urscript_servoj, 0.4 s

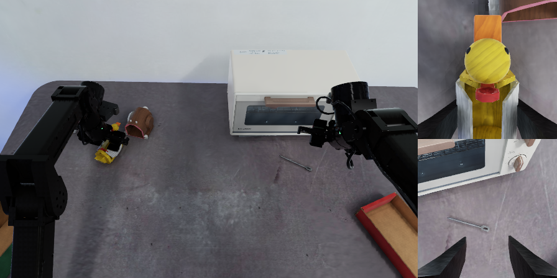R joints 5 93 86 -47 14 17, 427 -304 192, 55 -17 -82, -27 -96 1, 39. L joints -1 145 133 -68 4 20, 531 286 29, 16 -6 -99, -35 -94 0, 50. Camera 3 -5 739, 62 -1 -79, -1 -100 1
servoj([0.0940, 1.6237, 1.4932, -0.8207, 0.2364, 0.2882]) # right
rq_move(141) # right
servoj([-0.0185, 2.5242, 2.3286, -1.1848, 0.0776, 0.3441]) # left
rq_move(111) # left

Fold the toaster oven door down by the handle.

servoj([0.1499, 1.7128, 1.6091, -0.7425, 0.2190, 0.2197]) # right
rq_move(138) # right
rq_move(234) # left
